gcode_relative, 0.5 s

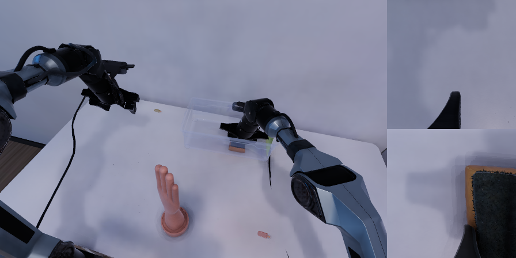R 509 -17 19, 27 15 -95, 9 -99 -13, 47. L 396 360 177, 34 5 -94, 13 -99 0, 81. Camera 2 5 603, 65 19 -74, 28 -96 0

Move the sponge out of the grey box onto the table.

T1 G91 G1 X-1.0 Y-1.0 Z44.3 A0.2 B-0.8 C0.0 S42.9
T2 G91 G1 X0.0 Y0.0 Z0.0 A0.0 B0.0 C0.0 S80.5
